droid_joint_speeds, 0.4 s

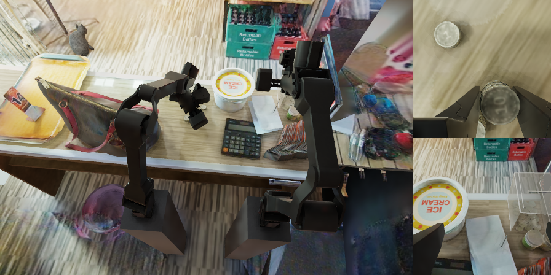R joints 0 70 75 -44 -1 0, 353 -209 289, 77 1 -64, 1 -100 -1, 86. L joints -15 112 75 -41 12 43, 376 67 33, 14 -26 -95, -87 -50 1, 23. Camera -183 -9 833, 50 3 -87, 7 -100 1

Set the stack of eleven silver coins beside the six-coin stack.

[0.00, 0.00, 0.00, 0.00, 0.00, 0.00, 0.00, 0.00, 0.06, -0.08, 0.14, 0.00, 0.00, 0.81]
